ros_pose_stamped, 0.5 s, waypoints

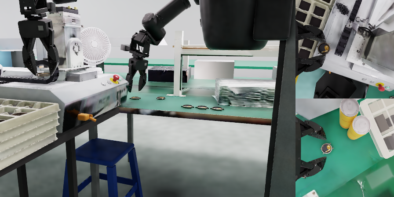R 556 -119 45, 21 -3 -98, -11 -99 1, 59. L 444 416 186, 14 -15 -98, -76 -65 0, 43. Camera -342 827 277, 64 -74 -21, -76 -65 0
right_pose: {position: {x: 0.5561, y: -0.1188, z: 0.0449}, orientation: {x: 0.993, y: -0.052, z: 0.104, w: 0.008}}
right_gripper: {position: 0.0590}
left_pose: {position: {x: 0.4443, y: 0.4156, z: 0.1863}, orientation: {x: 0.903, y: -0.417, z: 0.094, w: 0.041}}
left_gripper: {position: 0.0432}

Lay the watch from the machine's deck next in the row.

right_pose: {position: {x: 0.5560, y: -0.1188, z: 0.0450}, orientation: {x: 0.993, y: -0.053, z: 0.104, w: 0.008}}
right_gripper: {position: 0.0594}
left_pose: {position: {x: 0.3690, y: 0.3778, z: 0.1889}, orientation: {x: 0.747, y: -0.663, z: 0.060, w: -0.012}}
left_gripper: {position: 0.0312}
